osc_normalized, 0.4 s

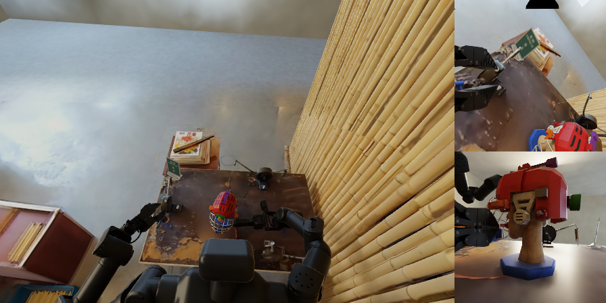R 398 -34 85, -11 99 1, 0 1 -100, 0. L 404 345 207, 74 -20 -64, -55 -74 -40, 31. Camera -99 -3 1261, 66 1 -75, 5 -100 2

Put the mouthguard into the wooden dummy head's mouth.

[0.033, -0.012, 0.006, 0.006, -0.002, -0.015, 1.00, -0.062, 0.277, -0.042, -0.097, 0.170, 0.093, 0.41]
